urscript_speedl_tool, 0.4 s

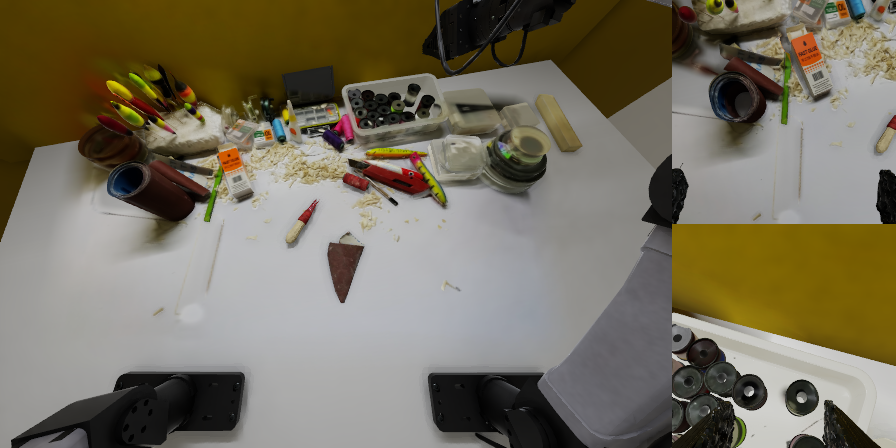R 202 239 471, -37 65 66, 87 1 49, 45. L -292 78 118, 0 88 48, 100 0 0, 94. Camera 396, 0 94 34, 100 0 0

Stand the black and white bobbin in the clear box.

speedl(in_tool([-0.002, -0.001, 0.000, 0.00, -0.01, 0.00]), a=5) # right
rq_move(130) # right
speedl(in_tool([0.000, 0.000, 0.000, 0.00, 0.00, 0.00]), a=5) # left
rq_move(0) # left
